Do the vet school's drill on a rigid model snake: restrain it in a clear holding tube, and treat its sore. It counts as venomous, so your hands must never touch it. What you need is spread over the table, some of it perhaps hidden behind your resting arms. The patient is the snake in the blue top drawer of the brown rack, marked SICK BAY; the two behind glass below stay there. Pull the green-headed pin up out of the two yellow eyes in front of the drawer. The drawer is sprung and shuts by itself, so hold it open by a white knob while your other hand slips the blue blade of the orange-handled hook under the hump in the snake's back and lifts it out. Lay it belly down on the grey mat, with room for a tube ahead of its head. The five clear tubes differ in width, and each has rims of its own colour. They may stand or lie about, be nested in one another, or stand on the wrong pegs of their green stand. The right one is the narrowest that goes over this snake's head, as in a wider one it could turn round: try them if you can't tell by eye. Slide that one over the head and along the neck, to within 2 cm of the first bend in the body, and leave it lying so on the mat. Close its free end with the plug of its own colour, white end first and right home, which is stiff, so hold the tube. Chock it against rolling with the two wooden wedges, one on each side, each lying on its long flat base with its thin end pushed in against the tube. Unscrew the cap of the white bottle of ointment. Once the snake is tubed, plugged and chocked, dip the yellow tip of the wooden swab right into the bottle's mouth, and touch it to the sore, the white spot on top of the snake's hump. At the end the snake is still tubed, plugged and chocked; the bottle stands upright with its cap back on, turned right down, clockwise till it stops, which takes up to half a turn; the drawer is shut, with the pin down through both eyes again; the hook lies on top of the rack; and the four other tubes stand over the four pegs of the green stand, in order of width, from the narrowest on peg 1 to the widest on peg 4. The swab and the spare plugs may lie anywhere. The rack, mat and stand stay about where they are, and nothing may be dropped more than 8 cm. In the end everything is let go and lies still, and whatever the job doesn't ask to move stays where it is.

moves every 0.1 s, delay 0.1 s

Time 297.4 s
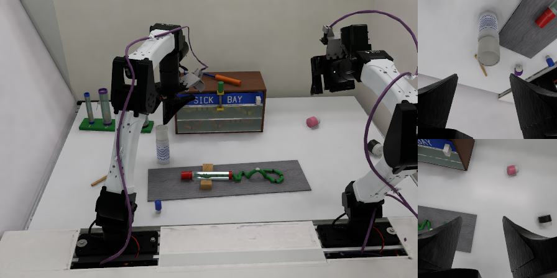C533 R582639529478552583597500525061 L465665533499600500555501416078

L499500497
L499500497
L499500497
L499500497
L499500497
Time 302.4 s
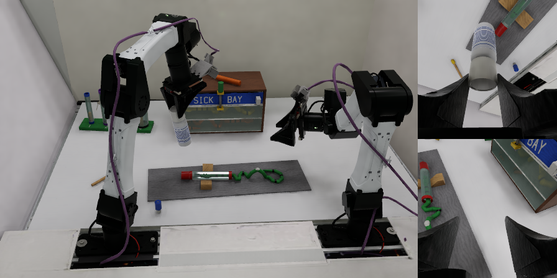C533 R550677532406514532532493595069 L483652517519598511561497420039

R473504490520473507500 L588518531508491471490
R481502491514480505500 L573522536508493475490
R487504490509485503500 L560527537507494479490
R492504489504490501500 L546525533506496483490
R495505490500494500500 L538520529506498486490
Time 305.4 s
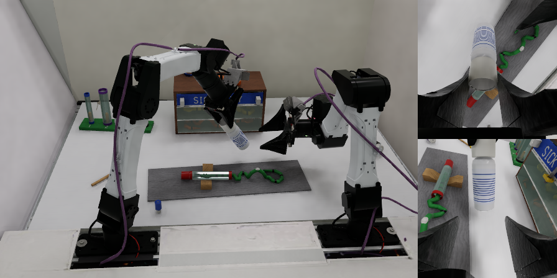C533 R540680529400503504503475597069 L516667528550584521564480426039

R465500502
R463500506
R468501511500504501500
R471499515500505501500
R474498515501505501500
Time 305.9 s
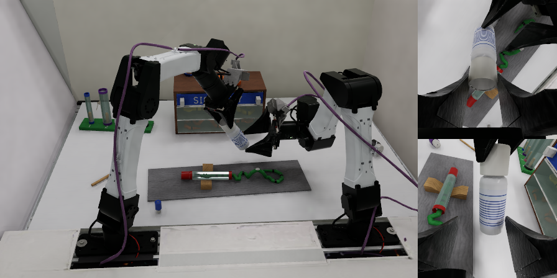C533 R527681526400504500499475597069 L516667527550584521564480426039

R476497514501504501500
R484497513501504501500
R492498512500504501500
R498499511500504501500
R499498510500503501500
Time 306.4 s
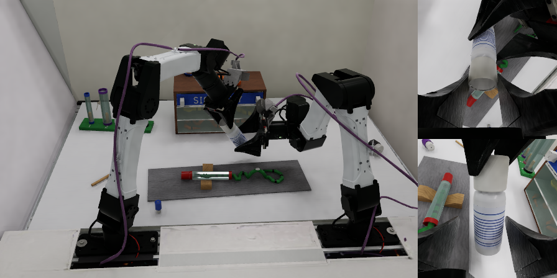C533 R521681527400504501500475597069 L516667527550584521564480426039

R499498509
R499498509
R499498508
R500498506
R501498503
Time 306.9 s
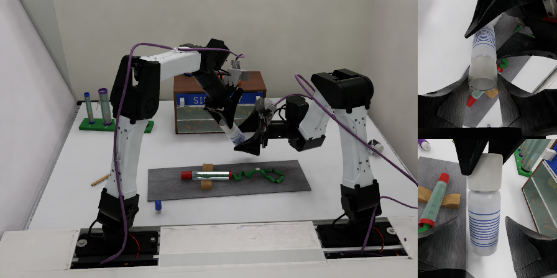C533 R520681529400503503502475597069 L516667527550584521564480426039

hold
hold
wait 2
R500498499499501499500
R499496499498502499500
R499496499
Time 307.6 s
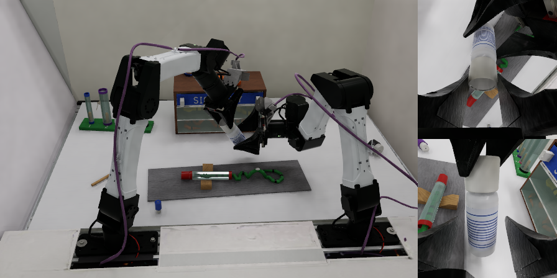C533 R520680530400503504503475597069 L516667527550584521564480426039

R500496499
R500496498
R500495497
R500495497499499500460
R500495497500499500460
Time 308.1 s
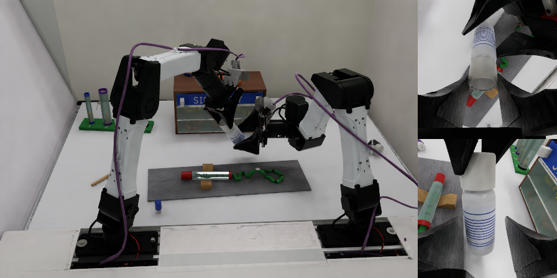C533 R520680530400504506505476597064 L516667527550584521564480426039

R500498497500499500460
R500499498500499500460
R500499498501499500460
R500500499501499500460
R500500499
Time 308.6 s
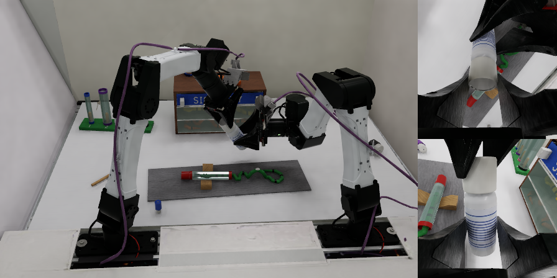C533 R520680530400504505504477597042 L516667528550584521564480426039

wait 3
L499501500494490497490
L499500500487479495490
L499501500481470492490
L499501501478464490490
L499501502476462489490
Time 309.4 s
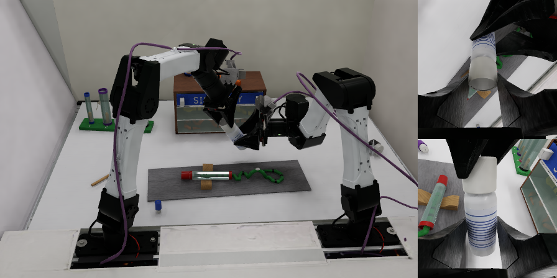C533 R520680529400504505503477597042 L516667527550584521571474435039

L498503502475461489490
R500502500 L498504501475460489490
R500504500 L498506501474460489490
R500504500 L497506500474460489490
R500503500 L497505500475460489490
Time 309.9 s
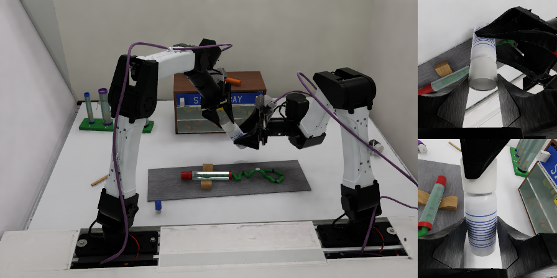C533 R520679530400504505504476597042 L516667528550584521587452486039

R500502500 L496504499476460489490
L496502499477460490490
R499498501 L495500499477460490490
R499498501 L494499499477461490490
R499498501 L495499499483471493490
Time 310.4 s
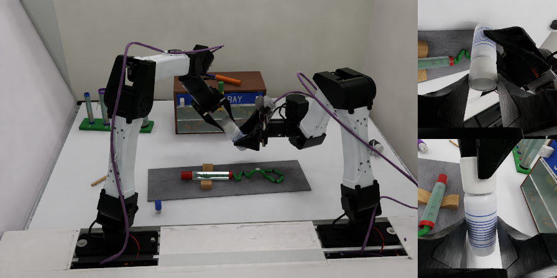C533 R521680530400505505504478597042 L515668527550584519575446539039

R499498501 L495499499489481496490
L496500499495489498490
L496500499498494499490
L496500498499496499490
L496500498
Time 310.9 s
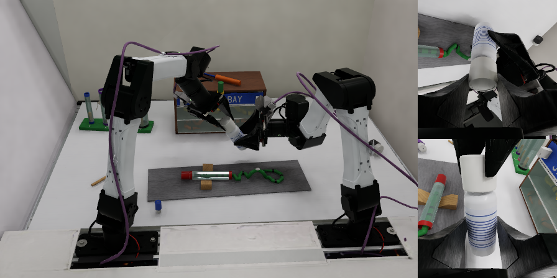C533 R520680530400504506505477597042 L515668527551584519563449558039

L496501499
L497501499
L497502500
L497502500
L497502500
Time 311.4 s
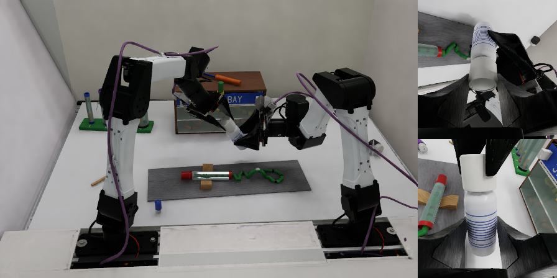C533 R520680530400504505504476597042 L515667527551583520561448559039

L497502500
L497502500
L497502500
L498501500
L498501500
L498502500
L498502500
L497499499
L495497499
L495495498
L493493497
L493492497
L493492497
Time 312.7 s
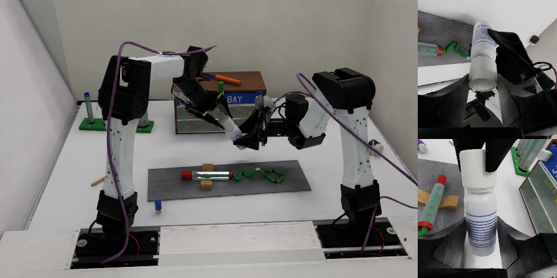C533 R520680530400504505504476597042 L514666527552583521561447559039

L493492496
L493491496
L493490496
L494492497
L495494497
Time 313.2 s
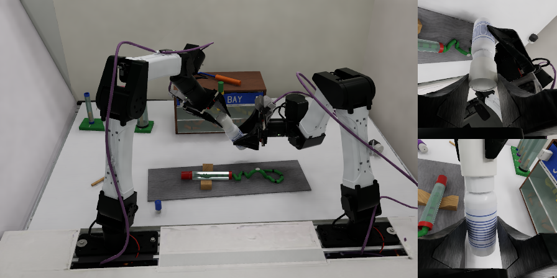C533 R520680530400504505504476597042 L512664526552583521560447559039

L497495498
L497496498
L497496498
L497496498
L498497499
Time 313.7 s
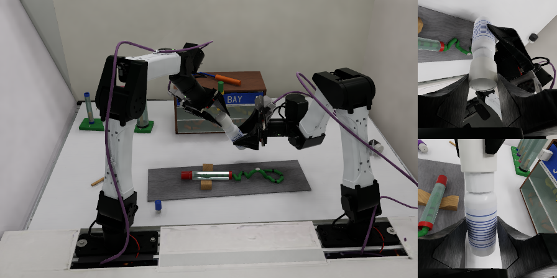C533 R520680530400504505504476597042 L512663526552583520561447559039

L499499499
hold
hold
hold
L495493498
L490484495
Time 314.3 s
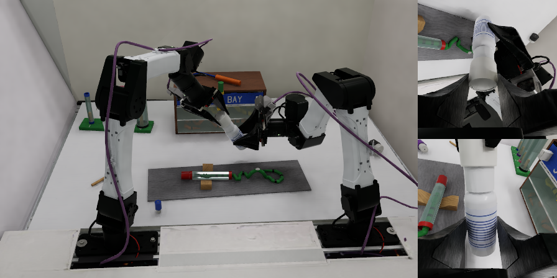C533 R520680530400504505504476597042 L511662526552583520561448559039

L483481495500499502490
L478481494499499503490
L467499499496498507490
L461517503494498510490
L447538507491497516490
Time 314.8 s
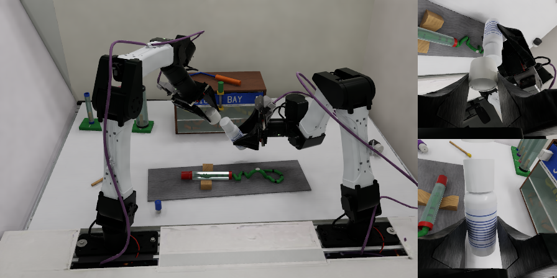C533 R520680530400504505504476597042 L502659525545587519563454562039

L438554510488496521490
L436565511485497523490
L436568510484497523490
L445559509486498521490
L452549508489498518490
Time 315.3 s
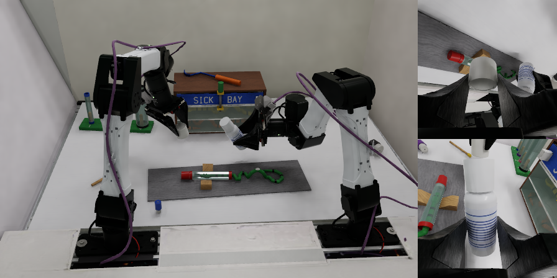C533 R520680530400504505504476597042 L477676529519598508567481572039

L463538508492499514490
L471531508494499511490
L480524507496499508490
L487519505497499506490
L494514504498499503490
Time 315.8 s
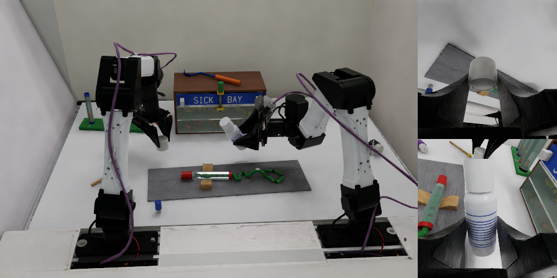C533 R520680530400504505504476597042 L464687531503600500567498574039

L499511504
L501511503
L502510503
L502510503
L502510503
L502509503
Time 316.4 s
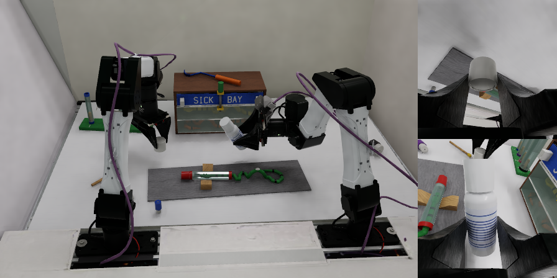C533 R520680530400504505504476597042 L462688531500600499568501574039

L502506504
L502502504
L502499505
L502499504
L502499503
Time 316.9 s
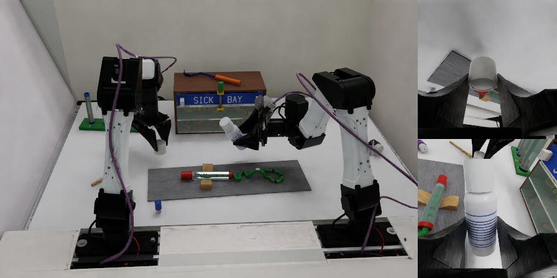C533 R520680530400504505504476597042 L462691531499600497568503574039

L502500501
hold
hold
hold
L501508499
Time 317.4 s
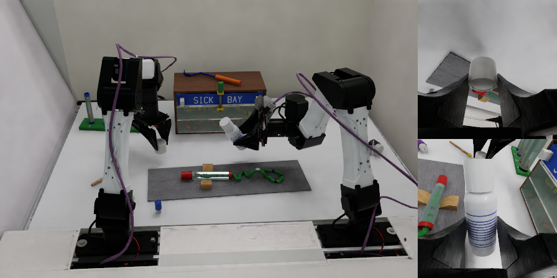C533 R520680529400504505504476597042 L462691532500600498567502574039

L501516499
L500523498
L500529495
L500530494497500500490
L500528495
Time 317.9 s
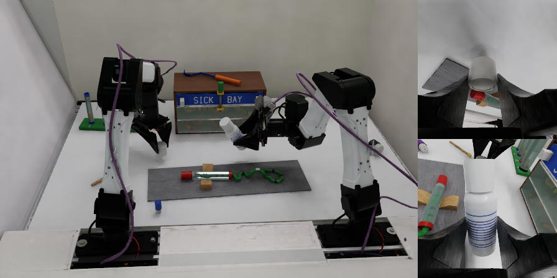C533 R520680529400504505504476597042 L462695532500600500567500574039

L500520496
L500514496
L500509495
L499508493
L499508492497501500524
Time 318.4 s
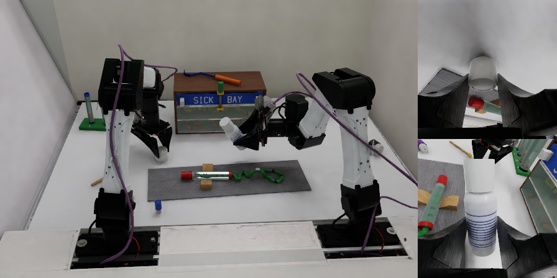C533 R520680529400504505504476597042 L462699533500600500567500574039

L499508491497501500524
L499506492497501500523
L499504495
L500501498
hold
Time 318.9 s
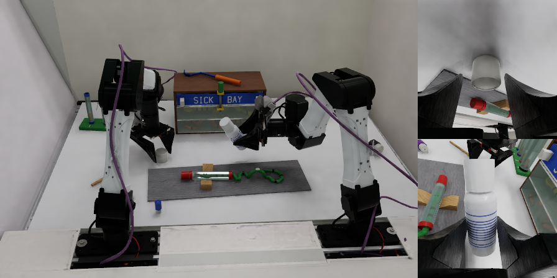C533 R520680529400504505504476597042 L462701532500600498567501574062

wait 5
R515500510500505500490 L500491499
R531500519500510500490 L500481499
R550500531500515500490 L500472500
R563497540500519500490 L500463502
R565493541502520501490 L499457503
R562492538502519501490 L498455500502502500500
R552492531502515501490 L492457495505508500500
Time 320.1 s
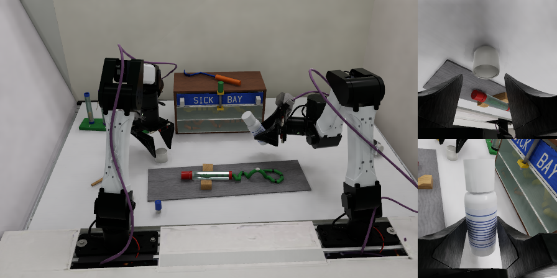C533 R541682542404505527525478594042 L462695532500600496567503574062

R545493528502513500490 L485458491508515500500
R535493523502510500490 L475459486513526500495
R529493521502508500490 L467460480517535501495
R520493517502506500490 L462468477520542501493
R514494515502504500490 L460473481523548501500
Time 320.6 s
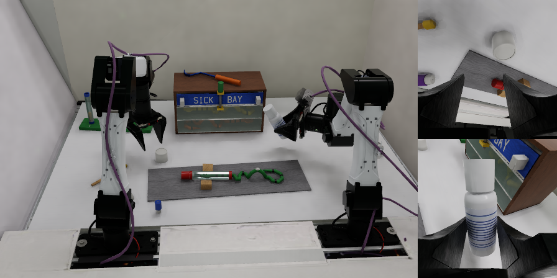C533 R557681550410504542540477589042 L455686525501600502582499557057

R508496510 L460480486525551501494
R504497508 L461484489526553501500
R503497507 L462488490527554501500
R503498507 L462490491527555501500
R503498507 L464493493527554501500
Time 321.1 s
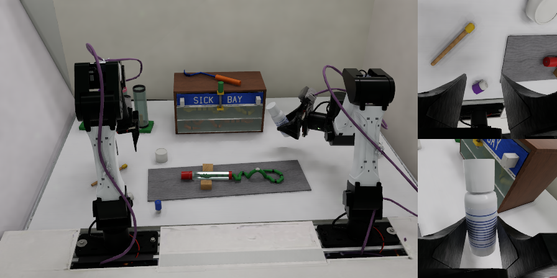C533 R559680552410504544542477588042 L440682514508598517599490512051

R503497507 L467495495527553501500
R503498506 L474499497525548501500
R502501503 L479500499524544501500
R501504501 L485499502521537501500
R500505499 L489497504520532501500
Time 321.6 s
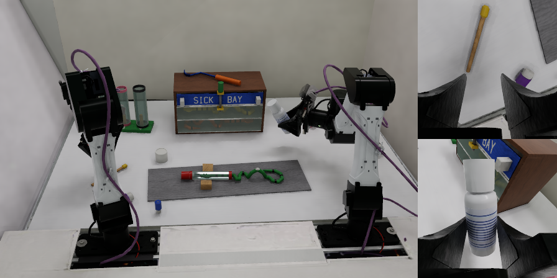C533 R560678554411503545543474587042 L424686506525593529589490456051

R500505499 L494495507517524501500
R500504499 L498494507514518500500
R500503499 L501493508511512500500
L503492508509508500500
L504492507507505499500
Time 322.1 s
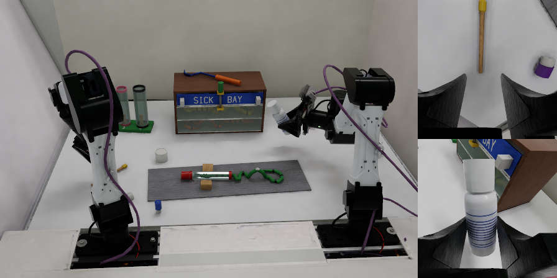C533 R560679554411503545543476587042 L421687505531589532577496436051

L504492506506503499500
L504492506506502499500
L504492506505501499500
L503493506505501499500
L502493505504501500500
